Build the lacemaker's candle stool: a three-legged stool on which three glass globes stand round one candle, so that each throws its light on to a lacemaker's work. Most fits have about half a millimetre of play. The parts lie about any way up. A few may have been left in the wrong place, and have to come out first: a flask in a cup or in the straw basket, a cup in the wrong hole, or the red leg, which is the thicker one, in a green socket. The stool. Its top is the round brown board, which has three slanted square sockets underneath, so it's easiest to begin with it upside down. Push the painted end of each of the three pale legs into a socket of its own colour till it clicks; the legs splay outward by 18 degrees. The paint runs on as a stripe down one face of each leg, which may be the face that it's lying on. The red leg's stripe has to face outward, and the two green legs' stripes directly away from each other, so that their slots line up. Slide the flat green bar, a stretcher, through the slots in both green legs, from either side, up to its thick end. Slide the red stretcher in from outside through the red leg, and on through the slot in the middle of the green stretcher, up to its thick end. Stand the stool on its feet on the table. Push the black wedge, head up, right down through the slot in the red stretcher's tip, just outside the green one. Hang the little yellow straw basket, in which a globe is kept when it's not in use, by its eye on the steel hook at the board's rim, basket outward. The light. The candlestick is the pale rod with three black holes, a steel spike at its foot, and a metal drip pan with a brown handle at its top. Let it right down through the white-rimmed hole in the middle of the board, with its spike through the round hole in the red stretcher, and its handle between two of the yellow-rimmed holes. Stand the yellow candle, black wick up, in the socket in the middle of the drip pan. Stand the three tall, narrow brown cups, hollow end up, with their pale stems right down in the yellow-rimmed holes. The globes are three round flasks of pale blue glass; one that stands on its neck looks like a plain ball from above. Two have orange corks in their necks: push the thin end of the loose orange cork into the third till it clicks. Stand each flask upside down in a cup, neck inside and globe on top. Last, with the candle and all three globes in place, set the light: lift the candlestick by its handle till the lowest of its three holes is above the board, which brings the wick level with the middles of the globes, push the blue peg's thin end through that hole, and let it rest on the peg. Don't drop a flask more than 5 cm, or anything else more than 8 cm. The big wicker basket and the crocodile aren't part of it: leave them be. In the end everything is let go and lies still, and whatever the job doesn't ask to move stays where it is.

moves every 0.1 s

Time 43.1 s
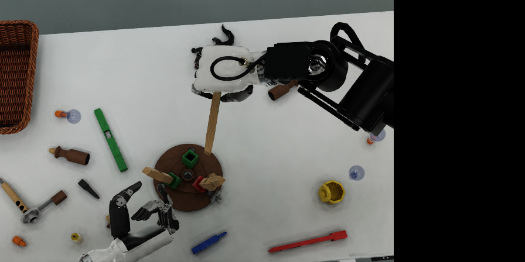C568 R500685340488595471402493518013e576621288 L475684298504520598596527491027e388649225

R450479475505494503491e488488505 L530496506477496479500
R463490472503494503491e493492503 L525495505483498483500
R475495477502496502491 L520495504488499488500
R488498487 L510498502494499494500
R495498495 L504498500
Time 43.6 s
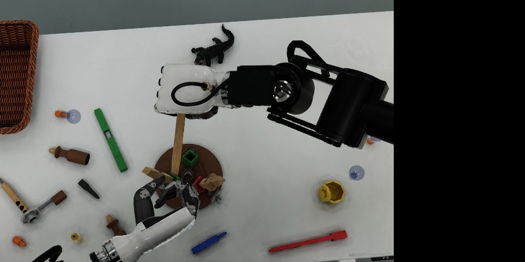C568 R487681330487596474401489512013e573618289 L484682301507541591600503491027e393655227

hold
hold
hold
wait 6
L501500505
L501500509
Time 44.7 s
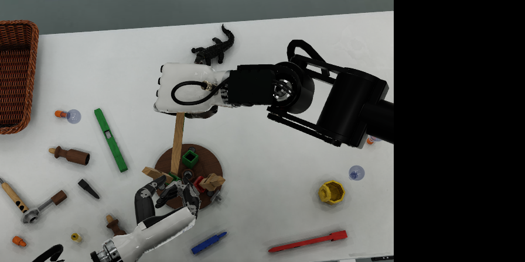C568 R486681330486596474401489512013e573618289 L485683301507541591600503491028e394655228

L500498511
L500498508
L501499507
L501500508
L500499508
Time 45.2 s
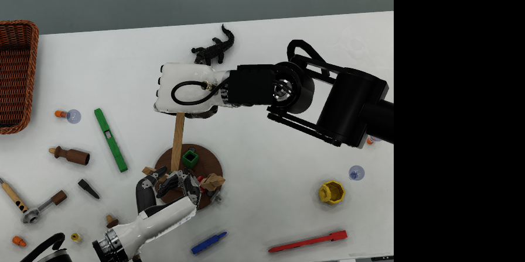C568 R486681330486596474401489512013e573618289 L485682305507541591600503491028e395656230

L500499507
L500499507
L500499507
L500499506
L500500505
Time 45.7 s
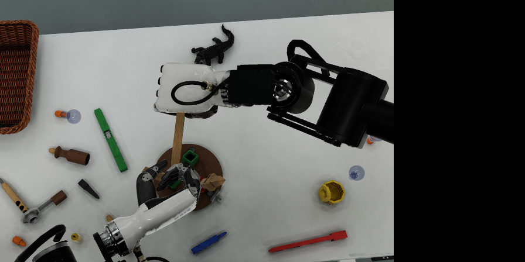C568 R486681330486596474401489512013e573618289 L485682308507541591600503491028e395656232

L500500503
L500499504
L500499505
L500499505
L500499505
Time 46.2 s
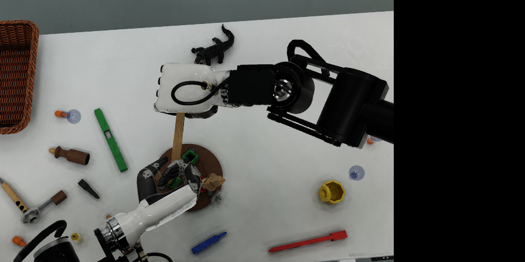C568 R486681330486596474401489512013e573618289 L485683309507541591600503491028e396656233

L500499505
L500499505
L500499505
L501500504500500500484
L501500503500500500484
